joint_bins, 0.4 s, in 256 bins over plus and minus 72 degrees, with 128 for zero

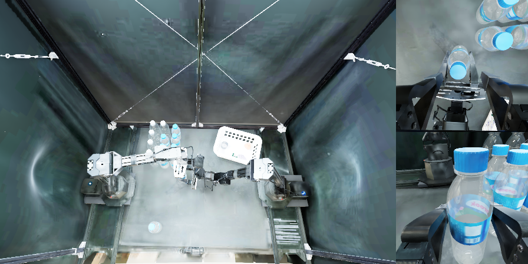R joints -8 30 29 0 -57 0, 69 101 109, 12 99 -4, 99 -12 1, 49. L joints 12 7 -6 -1 88 14, 76 89 209, 0 0 -100, 100 -6 0, 58. Camera -230 13 1252, 45 -1 -90, 1 -100 2

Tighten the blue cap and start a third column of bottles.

128 128 128 128 128 128 114 128 129 130 128 125 128 237
